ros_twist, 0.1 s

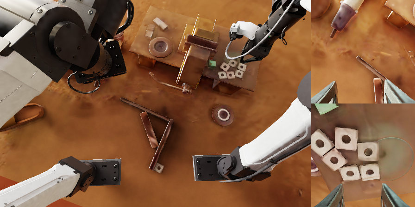R 380 -333 187, -1 0 -100, 83 -55 -1, 41. L 281 128 306, 39 11 -92, 25 -97 -1, 50. Camera 82 11 650, 27 -2 -96, -4 -100 1

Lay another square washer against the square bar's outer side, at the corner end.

right_twist: {linear: {x: 0.007, y: -0.003, z: -0.012}, angular: {x: 0.00, y: 0.00, z: 0.00}}
right_gripper: {position: 0.040}
left_twist: {linear: {x: 0.000, y: 0.000, z: 0.000}, angular: {x: 0.00, y: 0.00, z: 0.00}}
left_gripper: {position: 0.050}
